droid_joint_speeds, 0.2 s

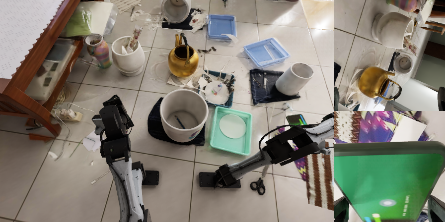R joints -66 120 106 -60 -14 109, 222 -612 127, 33 -14 -93, -8 98 -18, 80. L joints 17 39 59 -47 4 -99, 234 259 321, 87 19 -46, 40 28 87, 97. Camera -129 41 971, 47 3 -88, 3 -100 -2

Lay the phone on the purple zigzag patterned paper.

[-0.49, 0.40, 0.20, -0.09, -0.10, 0.05, 0.60, 0.00, 0.00, 0.00, 0.00, 0.00, 0.00, 0.00]
